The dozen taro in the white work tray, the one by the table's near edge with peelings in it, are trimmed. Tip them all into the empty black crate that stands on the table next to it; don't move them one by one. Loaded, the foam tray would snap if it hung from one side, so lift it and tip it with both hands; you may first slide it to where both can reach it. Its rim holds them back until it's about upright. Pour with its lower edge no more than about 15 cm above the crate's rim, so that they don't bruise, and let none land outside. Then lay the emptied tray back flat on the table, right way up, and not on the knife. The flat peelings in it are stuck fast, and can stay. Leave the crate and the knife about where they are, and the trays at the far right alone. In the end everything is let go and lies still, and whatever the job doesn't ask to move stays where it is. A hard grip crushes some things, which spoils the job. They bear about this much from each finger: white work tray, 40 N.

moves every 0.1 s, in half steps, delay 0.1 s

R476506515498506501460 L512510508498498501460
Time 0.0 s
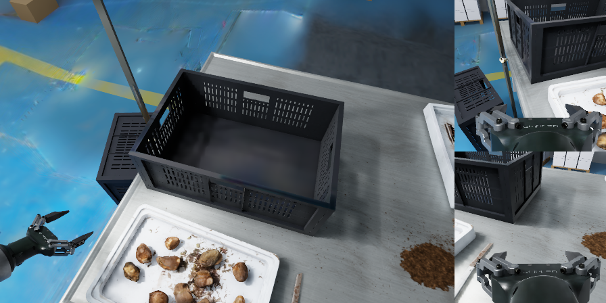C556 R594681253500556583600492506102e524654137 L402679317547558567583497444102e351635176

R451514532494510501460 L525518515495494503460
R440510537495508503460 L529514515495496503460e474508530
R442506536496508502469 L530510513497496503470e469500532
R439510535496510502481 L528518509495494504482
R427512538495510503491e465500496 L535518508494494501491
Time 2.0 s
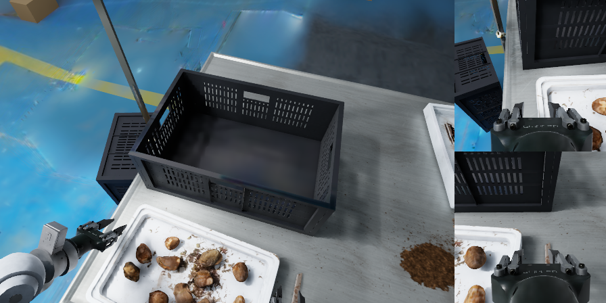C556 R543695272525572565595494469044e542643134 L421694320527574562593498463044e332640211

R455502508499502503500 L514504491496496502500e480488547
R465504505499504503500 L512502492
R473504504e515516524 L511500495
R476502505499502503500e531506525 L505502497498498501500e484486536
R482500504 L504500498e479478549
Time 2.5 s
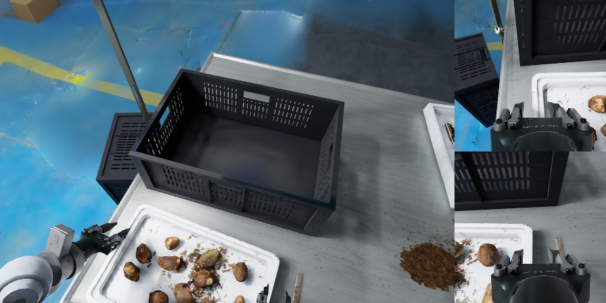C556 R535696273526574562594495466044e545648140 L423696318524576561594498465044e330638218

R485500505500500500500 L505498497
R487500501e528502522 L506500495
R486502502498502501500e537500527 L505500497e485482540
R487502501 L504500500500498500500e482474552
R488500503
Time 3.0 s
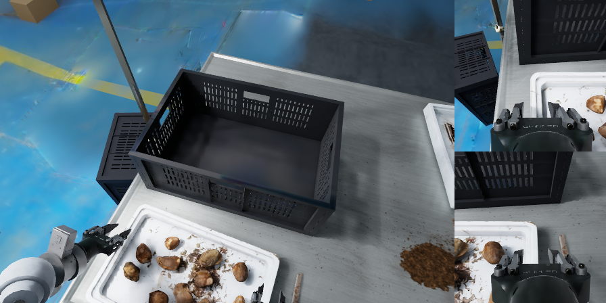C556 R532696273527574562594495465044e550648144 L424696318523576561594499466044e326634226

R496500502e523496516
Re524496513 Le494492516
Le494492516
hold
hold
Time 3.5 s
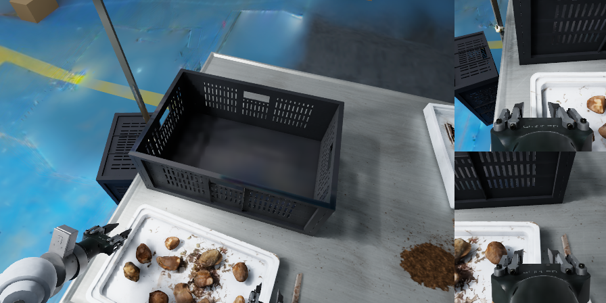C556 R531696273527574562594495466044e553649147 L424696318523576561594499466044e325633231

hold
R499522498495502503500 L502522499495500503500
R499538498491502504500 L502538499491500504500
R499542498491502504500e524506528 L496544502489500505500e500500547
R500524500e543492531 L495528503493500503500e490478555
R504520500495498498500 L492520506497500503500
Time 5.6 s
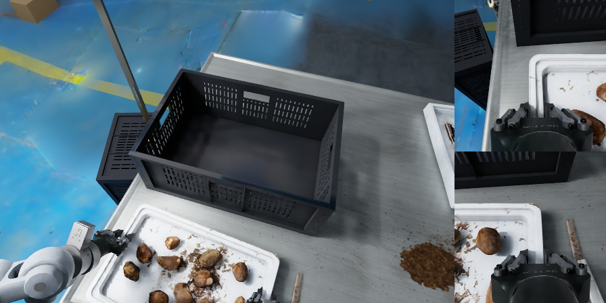C556 R531710273524582552594495465026e567646160 L425710318520583552594499466027e326631247

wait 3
R503490507 L502490504
R508478516 L505478511
R517456532502496499490e529488533 L514456520500498500490
R525438544e541480545 L518438529503496501490
R535418552503496497490 L527420534504496498490e516506548
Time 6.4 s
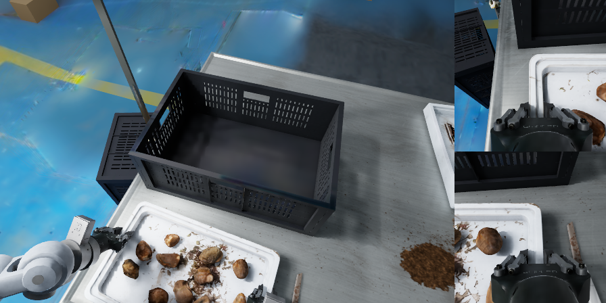C556 R533704277522583552594496467026e571645165 L426704320518584550595499467027e327632251

R536410554502494499490 L528410536502496499490e518502562
R541400556504494498490e546468556 L531398534504496498490
R542396549503496497490e553454562 L535398528502496499490
R543392540501496497490 L535396519500496500490e543522575
R542390533501496497490 L536394516e523430621
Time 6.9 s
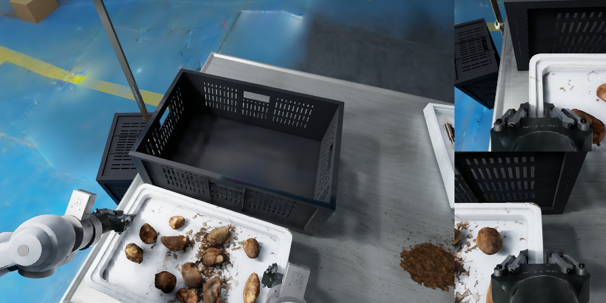C556 R541683287519585550596496471026e581636177 L432683325515586548596499472027e333632265

R538388524 L533390509502498499490
R533390518502498499490e547414529 L527388505
R528388513e548398522 L523386502e517338589
R527386512 L522380501e520332568
R521404508 L516392501e519354546
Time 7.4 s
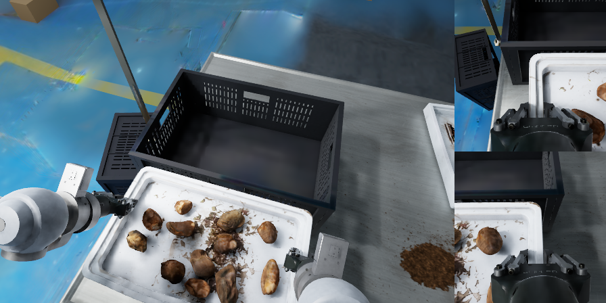C556 R548658289518586548596496472026e590620184 L438660326515586548596498473027e337608288

R517420508 L512404501e517378527
R511454506 L509442505e513432514
R508480507 L508476507
R503498501 L503496501
R503498501 L503496501
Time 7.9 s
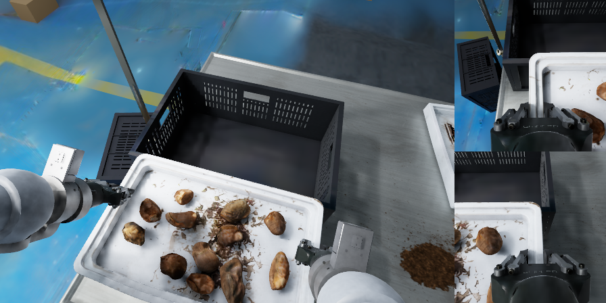C556 R549648289518585550596496473026e593610185 L440648326514586549596499473027e340590292

R503498501 L503496501
R503498501 L503496501
R503498501 L503496501
L503496501
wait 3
R507490521498498501490 L507490521498500501490
R512482541496498500490 L512482541496500502490
R518480562e512470559 L515480561
R519482569 L517482569
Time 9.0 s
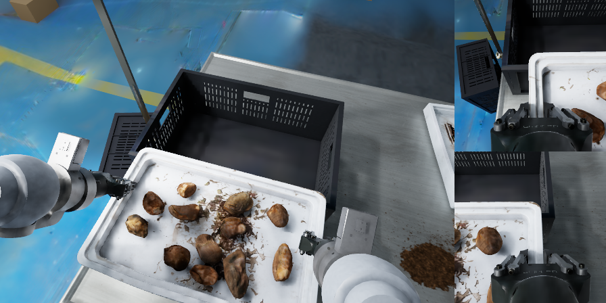C556 R552645296518586549596495473026e594608191 L442645332514587548596500472027e342589295

R520484572 L518484573497498499490e522472519
R512490545 L511490548e513468509
R510496546 L511496548500498500490
R514500559502500499490e500484538 L514502559502498499490
R517500574504500500490e500482544 L517502574504498498490
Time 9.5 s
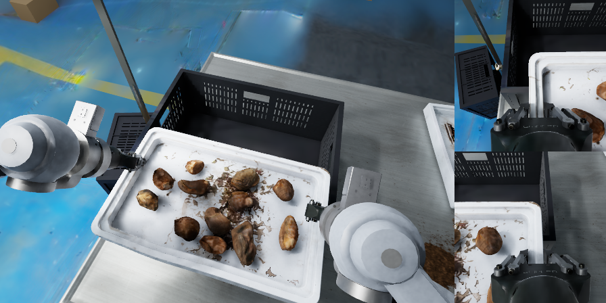C556 R557643311518585550596495473027e594605202 L447643347514586549596499473027e346584298

R509502544 L508504547
R508502547502500499490 L509504549502498499490e513480509
R511500561504498498490 L513504562e518478511
R514502573e497460541 L515502575504498500490
R508500545 L509502549
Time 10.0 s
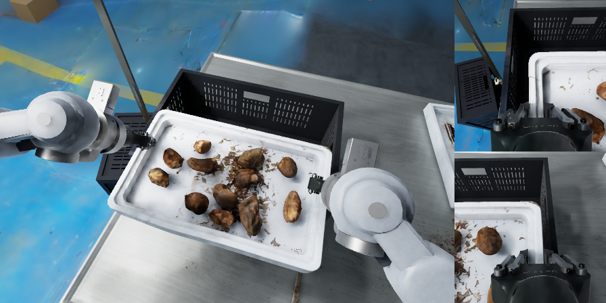C556 R561643326519583552596495472027e594601211 L451643362515584551596499473027e351582301

R506500546502500499490 L507502548
R508502560 L509502562502500499490
R513502571504500498490e492468545 L515504575
R508502545 L508504545e518486509
R509500544 L508502545502498499490e518486509
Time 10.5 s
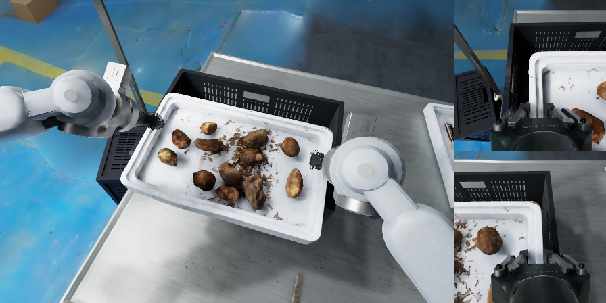C556 R564643338520582554596495472026e593594220 L454643375516583553596499473027e356582305

R511500561502498499490 L511500561
R514500573504498498490 L516500572504500498490
R513500571504500498490 L514502573
R513498571504500498490 L514500573504498498490
R516496572e480470547 L515498575
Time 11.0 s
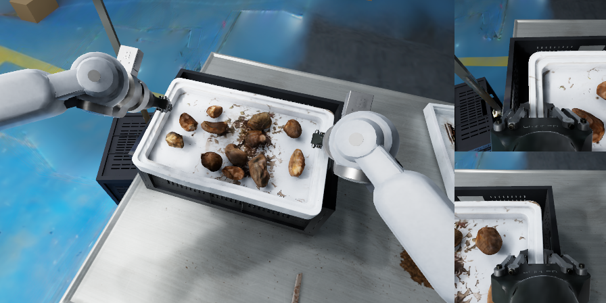C556 R568642355521579557596495472026e590590229 L458642391517581556596499472027e363581309

R508498547502500499490e486468531 L509500549
R507494549505500497490 L508496551504498498490
R511492561508500498490 L512494565507500497490
R513492571506500499490 L514494573507500497490e535486513
R513492571508500498490e474474543 L513492571507498497490e536484512
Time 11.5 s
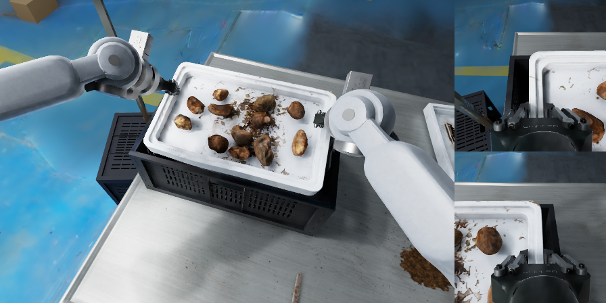C556 R572641369522576561596495472026e585586238 L462641406518578560596499472027e370581312

R514486573510500498490e473468541 L514484573510498498490
R516480572511500495490 L517482574511498495490
R508488547507500497490 L509490549507498497490
R508490545507500497490 L508490547507498497490
R512484559512500497490e477480531 L514484559512500497490e529488506
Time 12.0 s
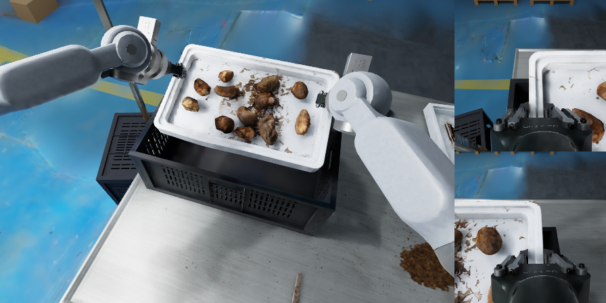C556 R576637384524570567596495471026e580583246 L466637421520572566596499472027e378579315

R514480568514500496490e470478536 L517478569515500495490e535488508
R509484542509500496490 L508484545509500496490
R507478543514500496490 L509480544511498495490
R511472557519500493490 L514474555517498494490
R513470562519500493490e478498528 L516472563521500493490
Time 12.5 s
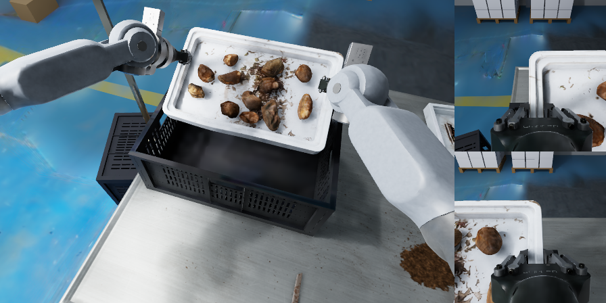C556 R580631397527560576595495470026e576581251 L470631434523562575596498472027e383579316

R508464556525500493490e486500517 L510464555527500492490
R507454548533500489490 L509456549533500489490
R501454522534500488490 L504456522534500488490
R493458499534498488490 L497462499533500489490
R487460482534498488490 L493462481533500489490
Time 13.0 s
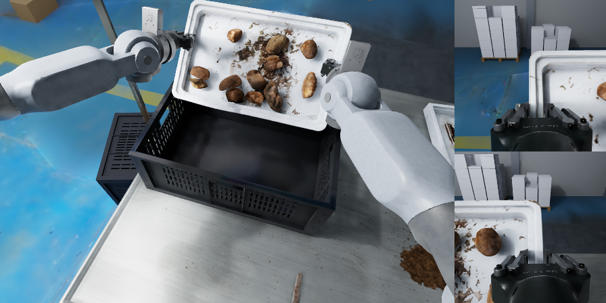C556 R582619406532533589595494468027e576584252 L471618443528535589596497471027e382582316

R483462473535500490490 L490462474534502488490
R479466464533500491490e529534462 L488466464534502488490
R480466456533500489490e527536463 L487468458533500489490
R478466448533500491490 L485466449534502488490e459534488
R474468444533500491490 L482468447534502488490e461538487
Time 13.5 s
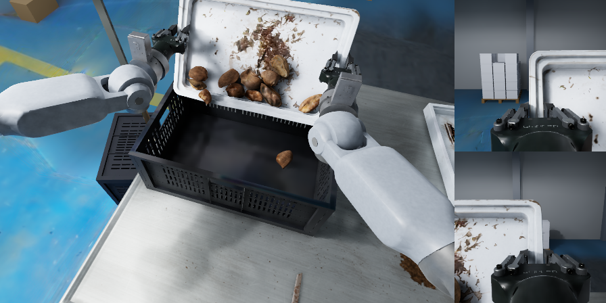C556 R578607397534498594594495466027e583590243 L468605434530501595595497470027e372586314

R470474439533500489490 L478478442533502489490
R472476436533500489490 L479480439533502489490
R480492461518500496490e508528485 L487496462517500494490
R482496462518500496490e508534485 L487500462517500494490
R475478446527500492490 L478482448527502492490e480542490
